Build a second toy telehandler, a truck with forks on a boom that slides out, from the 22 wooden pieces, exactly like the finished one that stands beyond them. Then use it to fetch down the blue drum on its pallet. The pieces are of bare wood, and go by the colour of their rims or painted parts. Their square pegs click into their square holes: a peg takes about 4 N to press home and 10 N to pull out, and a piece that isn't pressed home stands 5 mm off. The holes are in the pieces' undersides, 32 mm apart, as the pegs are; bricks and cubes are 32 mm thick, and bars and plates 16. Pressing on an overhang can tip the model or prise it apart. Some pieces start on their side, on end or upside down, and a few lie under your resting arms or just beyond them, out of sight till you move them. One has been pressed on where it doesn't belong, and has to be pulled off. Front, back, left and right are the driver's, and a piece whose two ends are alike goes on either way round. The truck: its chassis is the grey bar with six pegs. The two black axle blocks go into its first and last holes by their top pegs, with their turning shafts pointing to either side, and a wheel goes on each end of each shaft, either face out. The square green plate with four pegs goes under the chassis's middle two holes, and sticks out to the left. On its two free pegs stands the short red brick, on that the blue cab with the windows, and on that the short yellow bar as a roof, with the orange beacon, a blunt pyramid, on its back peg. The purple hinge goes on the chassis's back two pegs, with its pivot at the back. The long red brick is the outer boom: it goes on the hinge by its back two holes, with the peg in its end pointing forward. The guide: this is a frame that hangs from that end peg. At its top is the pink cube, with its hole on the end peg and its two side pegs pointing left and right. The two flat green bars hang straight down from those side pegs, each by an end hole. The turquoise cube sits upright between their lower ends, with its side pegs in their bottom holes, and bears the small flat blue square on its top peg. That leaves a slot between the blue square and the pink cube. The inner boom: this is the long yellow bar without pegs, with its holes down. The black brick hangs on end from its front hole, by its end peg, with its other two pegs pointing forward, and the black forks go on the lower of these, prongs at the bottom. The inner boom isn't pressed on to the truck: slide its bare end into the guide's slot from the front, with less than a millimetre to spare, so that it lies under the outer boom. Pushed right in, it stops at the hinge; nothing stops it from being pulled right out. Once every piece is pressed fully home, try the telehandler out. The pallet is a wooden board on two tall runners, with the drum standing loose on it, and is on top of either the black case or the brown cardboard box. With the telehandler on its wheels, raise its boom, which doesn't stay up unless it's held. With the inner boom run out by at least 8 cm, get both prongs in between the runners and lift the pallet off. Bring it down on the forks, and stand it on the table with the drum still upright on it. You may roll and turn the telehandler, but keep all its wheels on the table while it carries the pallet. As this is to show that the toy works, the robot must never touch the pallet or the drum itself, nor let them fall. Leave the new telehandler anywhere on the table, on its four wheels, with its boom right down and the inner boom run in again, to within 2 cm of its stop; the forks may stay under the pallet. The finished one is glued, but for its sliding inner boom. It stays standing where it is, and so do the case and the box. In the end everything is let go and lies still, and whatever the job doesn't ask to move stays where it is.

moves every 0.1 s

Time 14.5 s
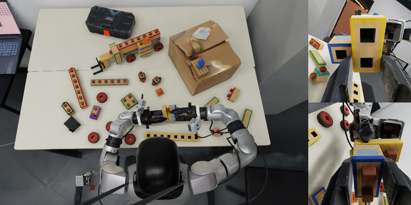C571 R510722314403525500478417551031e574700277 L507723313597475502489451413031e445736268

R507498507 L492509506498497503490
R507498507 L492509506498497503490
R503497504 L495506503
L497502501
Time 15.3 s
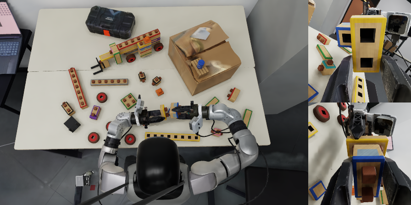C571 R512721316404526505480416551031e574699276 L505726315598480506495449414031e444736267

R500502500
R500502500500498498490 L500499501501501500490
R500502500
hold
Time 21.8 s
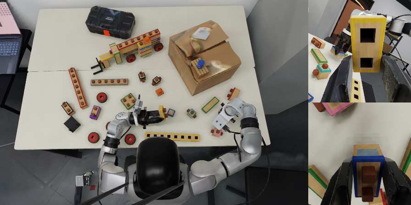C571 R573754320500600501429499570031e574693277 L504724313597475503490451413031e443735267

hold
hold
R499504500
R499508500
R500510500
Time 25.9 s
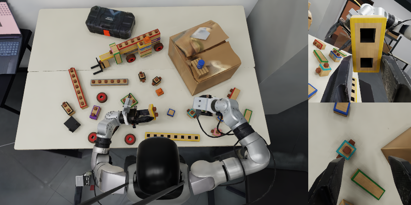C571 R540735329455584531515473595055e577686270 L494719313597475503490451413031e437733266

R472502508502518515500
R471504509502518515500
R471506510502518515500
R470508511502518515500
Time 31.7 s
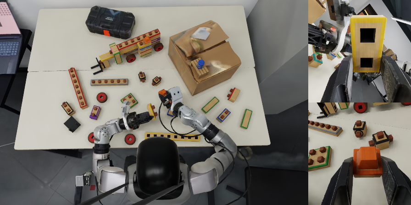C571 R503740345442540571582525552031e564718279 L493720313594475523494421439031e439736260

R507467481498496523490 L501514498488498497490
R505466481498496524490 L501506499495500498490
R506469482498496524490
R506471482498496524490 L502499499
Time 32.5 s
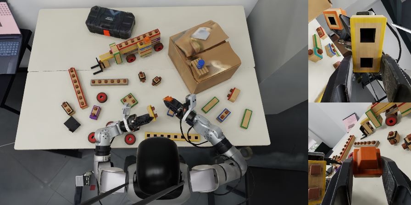C571 R506725331423508563552566555031e571719263 L493723313593475526493417445031e440737258

R500485481498496523490
R499487480498496523490
R496489479498496522490
R494491480498497520490
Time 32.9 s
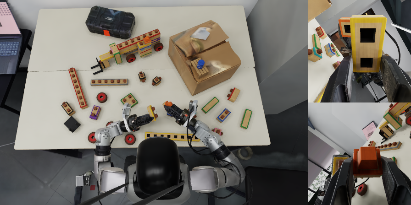C571 R505721324420489559530577556031e569723257 L493722313593475526492417445031e440737258

R495493484498498516490
R494497486497498512490
R495499488497498509490
R495500489498498508490e491510489
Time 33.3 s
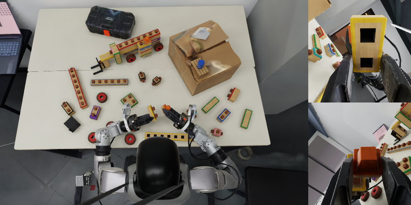C571 R503720320421478558518582555031e567726254 L493722313593474526492417445031e440737258

R495500490498498508490e491510489
R495501490498498506490
R496502491498499505490
R496502491498499505490
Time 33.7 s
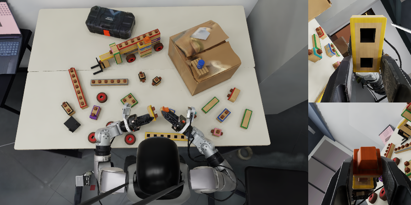C571 R501719318422473557511583554031e564728251 L493722313593475526493417445031e440737258

R497502493499499504490
R498502495
R499503496
R500503497
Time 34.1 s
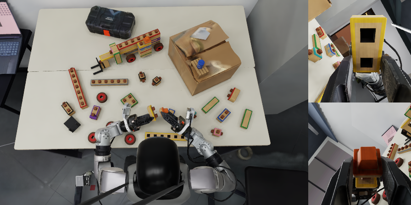C571 R501719317423471556509583555031e564729251 L493722313593475526493417445031e440737258

R500503497
R500503497
R499502497
R499501498
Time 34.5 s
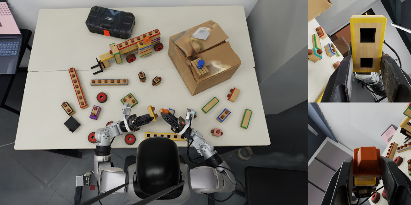C571 R501720317423472557509584554031e564729250 L493722313593475526493417445031e440737258

hold
hold
hold
R497501498
R495502497
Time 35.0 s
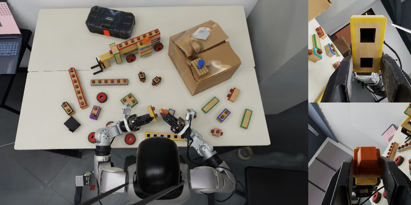C571 R500720316423471557508584553031e564729250 L493722313593475526493417445031e440737258

R495503497
R495503498
R495503499
R495503499
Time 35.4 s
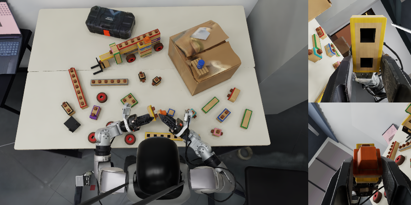C571 R499721315423471557508584553031e563730249 L493722313593475526493417445031e440737258

R496502499
R495502499
R494503499
R495502499
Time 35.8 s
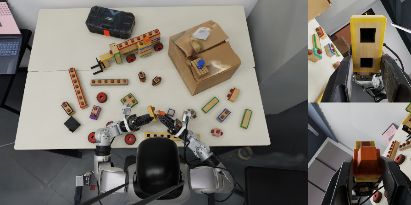C571 R497721315423471557508584553031e561731249 L493722313593475526492417445031e440737258

R497501499
hold
hold
R494502497500498499490 L501499500
R489504494499497498490 L502498500
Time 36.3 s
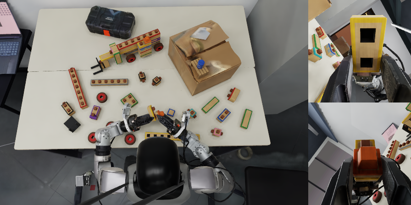C571 R496722315423472557508584553031e561731249 L493723313593475526493417445031e440737258

R489504494499497498490 L501497500
R489503492499496498490 L502495499501501499490
R489504490499494499490 L503494497501502498490
R490504491499494499490 L503494497501502498490
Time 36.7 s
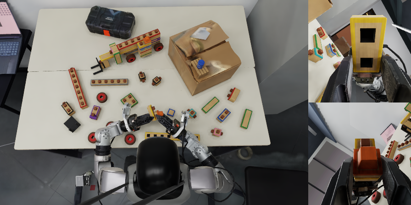C571 R496722315423472558510584553031e561731249 L493723313593475526493416445031e440737258

R490504491499494499490 L503495498
R492504493499496499490 L502496499
R492505493499496498490 L502496499
R495503495499497499490 L501498499
R497502497500498499490 L501499499500500500490
R499501499500499500490 L500500500
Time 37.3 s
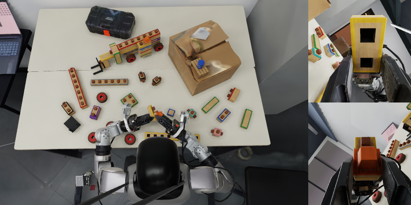C571 R495721314423472557509584554031e561731249 L493722313593474526492417446031e440737259

hold
R500500500500500500490 L499501500
R502498502500502500490 L499502501500499501490
R503499502 L499503501
R502498502 L498502501
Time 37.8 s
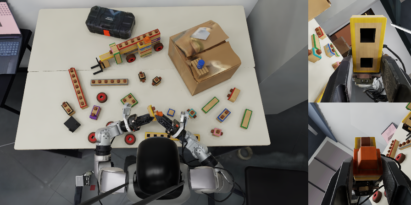C571 R495722314423472557509584553031e560731249 L494722313593474526492417445031e440737259

R502498502 L498502501
R502499502 L498502501
R502499502 L498502501
R502499502 L498502501
R502499502 L498502501
R502499502 L499502501
R502499502 L499502501
R502499502 L499502501
R502499501 L499502501
R500500500 L499501500
R499501499501499500490 L500500500
L500500500500500500516
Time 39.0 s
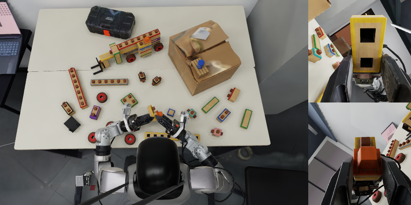C571 R495722314423472557509584553031e560731249 L493722313593475526493417445032e440737258

L500500500500500500516
R499500499 L500500500500500500514
R496502497
R497502497
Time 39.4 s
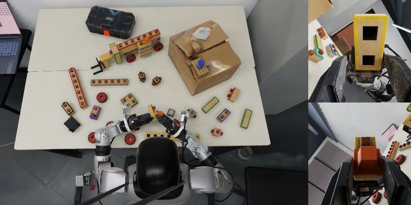C571 R495721315423471557509584554031e561731249 L493723313593475527494417445046e440737258

R498502498
R498501499
R513504501498504493490 L492501496
R529507503496507485490 L483504493
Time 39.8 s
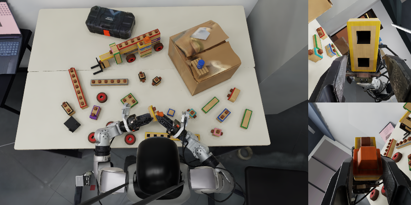C571 R497724314422478558515584552031e562730248 L492723312593475526493417445046e439736258

R525503503497506488490 L485504495
R526497505498507490490 L489493497
R531499505497510488490 L491482498
R538501505496513484490 L493483497
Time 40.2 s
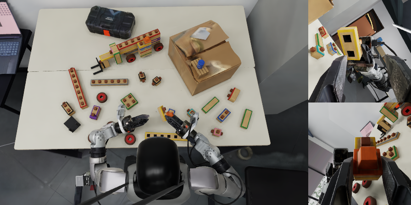C571 R508726315425495566535581546031e570722244 L487721311593476527494416446046e437735256

R537497506497514484490 L497488498
R537496507498515484490 L499495499
R537496507498515484490 L500496500
R536496507498516485490 L500497499
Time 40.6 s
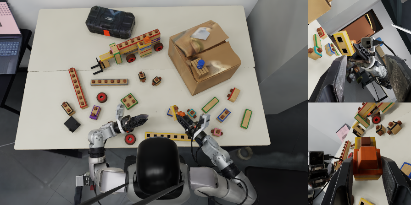C571 R520727316438513577559573535031e574713239 L487720311593475527493416446046e436735257

R536496507497516485490 L500497499
R535496507497517485490 L500497499
R535497506497517485490e502488491
R534498506497518486490
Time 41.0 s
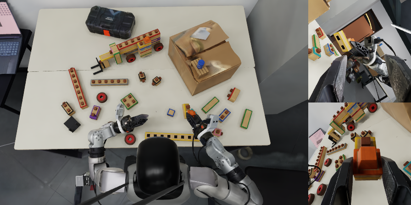C571 R532727318458527586577562518031e576708236 L487719311593475526493417445046e436735257

R534499505496518486490
R533502504495518485490
R534502504495519486490
R534503504495519486490
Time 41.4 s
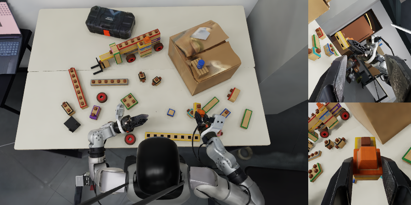C571 R543729319482539590588548497031e577706236 L487719311593475526493417445046e436735257

R534504503495519486490
R533505503495519486490
R533508502494520487490
R533510502493520487490
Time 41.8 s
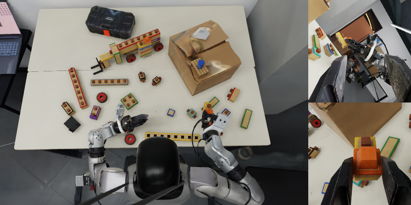C571 R553730320508545589591533475031e577707239 L487719311593475526493417445046e436735257

R534513501493520487490
R534515500492521487490
R534516500492521488490
R532516499492520489490
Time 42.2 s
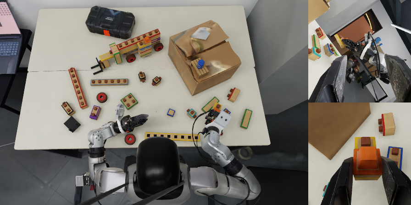C571 R562735321534550580586519452031e577711246 L487719311593475526493417445046e436735257

R529516498492517490490
R524514498494514491490
R517508499496509494490
R514506499497508495490
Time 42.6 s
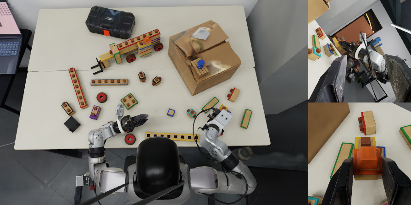C571 R568739320548552571579509440031e575715250 L487719311593475526493417445046e436735257

R513504500498507495490
R513504500498508495490
R513504500498507495490
R513504500498507496490
